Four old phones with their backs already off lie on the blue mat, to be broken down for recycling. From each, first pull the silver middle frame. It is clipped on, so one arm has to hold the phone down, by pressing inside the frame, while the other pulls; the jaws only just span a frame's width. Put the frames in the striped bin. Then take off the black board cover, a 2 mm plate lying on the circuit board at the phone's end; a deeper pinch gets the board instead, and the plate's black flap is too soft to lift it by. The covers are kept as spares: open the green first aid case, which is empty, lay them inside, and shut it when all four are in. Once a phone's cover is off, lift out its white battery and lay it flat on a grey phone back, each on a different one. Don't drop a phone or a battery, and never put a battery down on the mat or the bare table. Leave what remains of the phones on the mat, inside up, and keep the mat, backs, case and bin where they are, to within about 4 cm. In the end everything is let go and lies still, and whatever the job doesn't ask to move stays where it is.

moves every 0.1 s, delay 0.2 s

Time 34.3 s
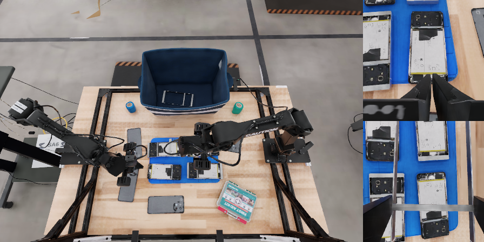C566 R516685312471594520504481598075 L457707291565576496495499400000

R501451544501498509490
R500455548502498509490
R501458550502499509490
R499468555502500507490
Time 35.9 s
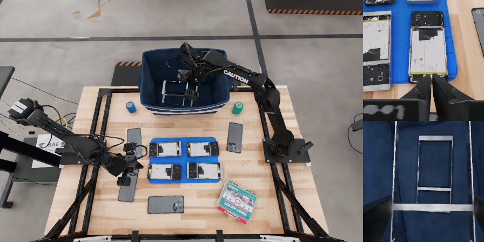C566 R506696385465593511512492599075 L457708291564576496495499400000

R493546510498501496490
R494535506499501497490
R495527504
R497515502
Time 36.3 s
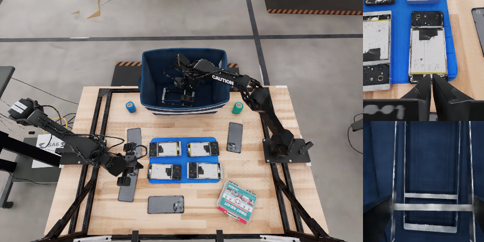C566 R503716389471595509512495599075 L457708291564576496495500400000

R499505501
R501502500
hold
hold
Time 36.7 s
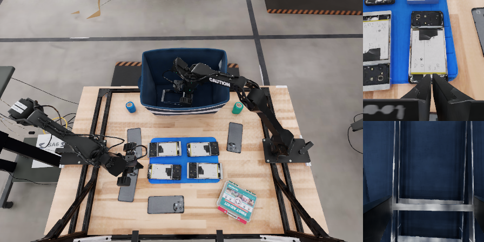C566 R502719390470595509512494599075 L457708291564576496495500400000

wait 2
R500500500500500499514 L508499500500500501540
R500500500500500499506 L517497500500500502540
L531496500500500504540
R500499501 L541496500500500505540
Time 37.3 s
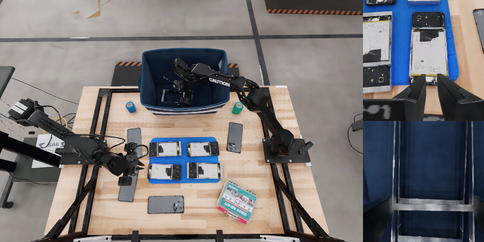C566 R503719390471595508512495599079 L460707292564577497496499400029

R501490499 L552498501500500506537
R503480497 L557500501500500507522
R505463493499501502500 L558505500500500507507
R507452490499501503500 L558509500501499507500
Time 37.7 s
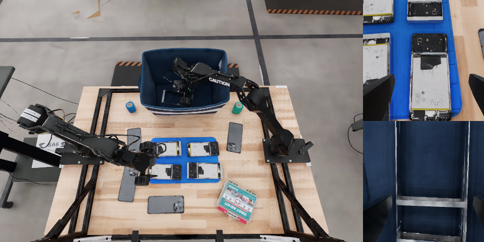C566 R503716389472595509512495599079 L480707292557582497496499400078

R509444484499501505500 L555513500501500507500
R511441481499500506500 L553515501500500507500
R513442476500500507500 L545516501500500506500
R515442473500500507500 L538514501500499505500
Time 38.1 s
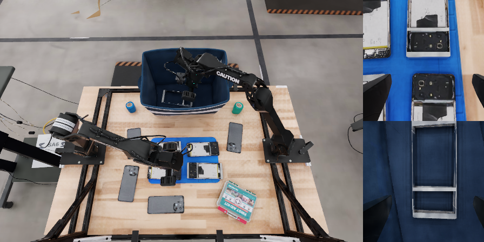C566 R506695385466594508514497599079 L502712292548587498497499400078

R517447467500500507500 L527511501500499503500
R519450463499500507500 L519508500
R520456457500499506500 L509504499
R520462453500498505500 L502502499
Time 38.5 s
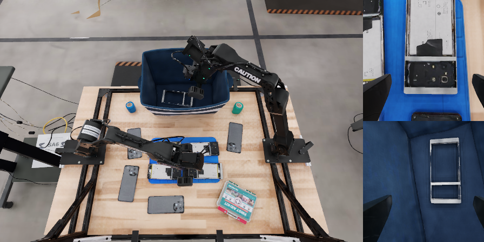C566 R512672372457590509515498599079 L514717292544590498498499400078

R521473448499498504460
R521480444499498504460
R521495441499498503460
R521506441500498502460
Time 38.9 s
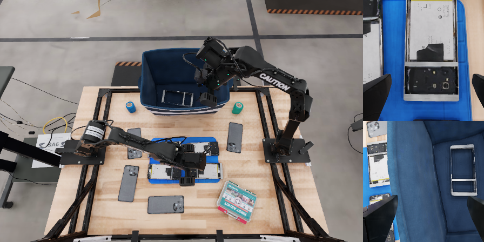C566 R520660351451587507512499599048 L515717292544590498498499400078

R520520445500498502465
R519529448500498502480
R518537454500498502500
R518541457
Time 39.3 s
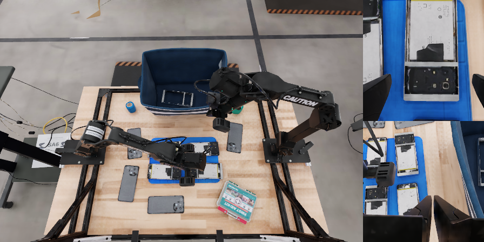C566 R528666328448585506509499600000 L514717292544590498498499400078

R517546461499499501500
R517548462499498501500
R516550466499498502500
R516550467
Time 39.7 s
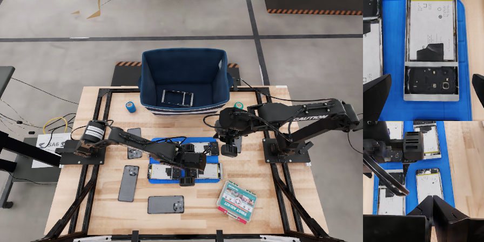C566 R536684312447585504506499600000 L514717292544590498498499400078

R516550468499498502500
R516549469499498502500
R513543474
R511535478500499502500
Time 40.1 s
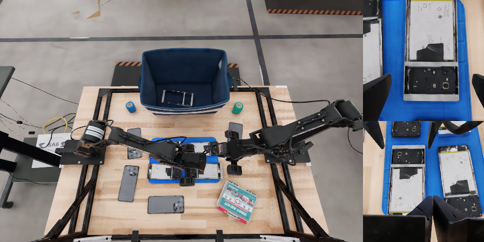C566 R543705299445583502503499600000 L514717292544590498498499400078

R508525484
R507520487499499501500
R503510494
R501503498
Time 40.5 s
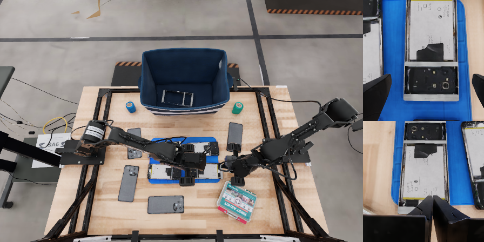C566 R547716292443582502503500600000 L514717292544590498498499400078

hold
hold
hold
hold
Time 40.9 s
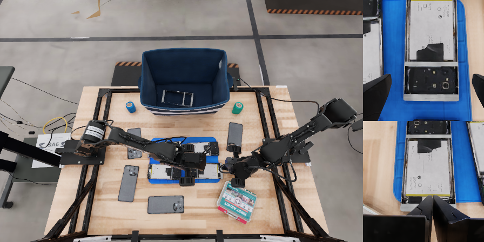C566 R547717292443582501503500600000 L514717292544590498498499400078

R493506499500500502500 L504507499500500501500
R487511498501500504500 L508515498
R483517498500500506500 L511522499
R481519498500499506500 L512524499500501501500
R485517499501500503500 L510519499
R489512500 L507513500
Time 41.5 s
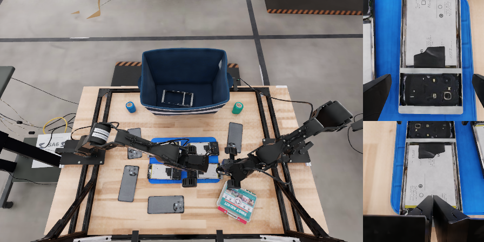C566 R541723291437578501503500600000 L518725291543590498497499400078

R492509500 L506510500
R492508500 L505509501
R496507499 L502506501500500500484
R501507499 L501502501500500500484
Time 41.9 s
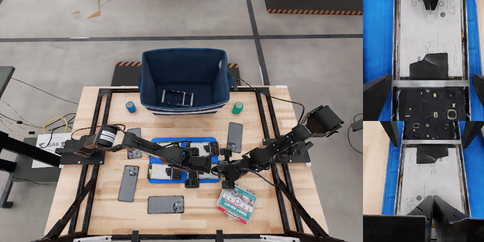C566 R538728291437578502503499600000 L520730291542590498497499400078

R503506500 L500500500500500500488
R503506500 L500501500500500500488
R503505501 L500499500500500500488
R503505501 L500498500
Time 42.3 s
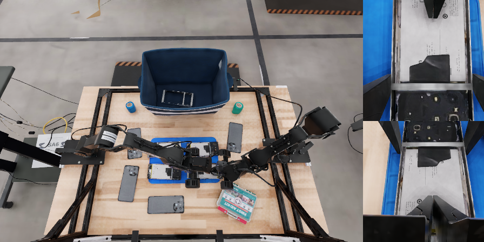C566 R537728291435576502503500600000 L521730291543590498497499400075

R503505501 L500495500
R503505501 L500493500
R503504501 L500491500
R503504501 L500491500
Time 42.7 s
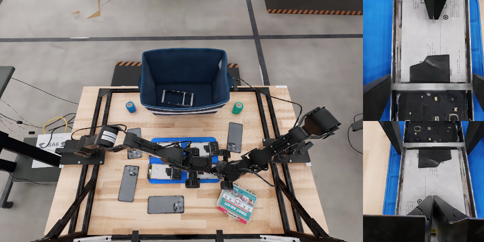C566 R536728290435576502503501600000 L520729291543590498497499400075

R504505501 L500495500
R504505501 L500498500
R503504501
R503504501
